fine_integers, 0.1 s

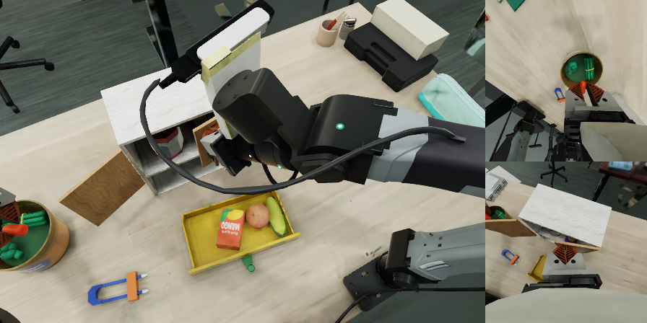R 339 -32 216, 70 24 -67, 33 -94 0, 0. L 375 353 141, 1 -1 -100, 85 -53 1, 19. Camera 66 58 659, 41 -21 -89, -46 -89 0
33936,-3173,21575,-27151,-4680,-12076,0,37517,35344,14063,27403,15168,15,1861

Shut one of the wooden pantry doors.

34561,-3086,21577,-27335,-4244,-12157,0,37514,35343,14045,27405,15169,4,1454
